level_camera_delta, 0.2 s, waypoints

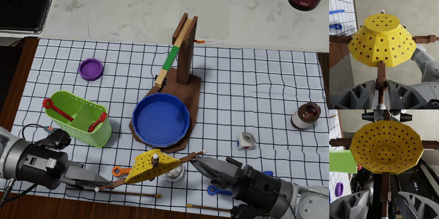R 71 595 163, -91 -8 41, 7 -100 -4, 34. L -111 581 110, 97 8 -25, 7 -100 -4, 13. Camera 806, 0 91 42, 100 0 0

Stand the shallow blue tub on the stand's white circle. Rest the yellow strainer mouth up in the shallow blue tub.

R495498503500500500501 L500500500500500500487
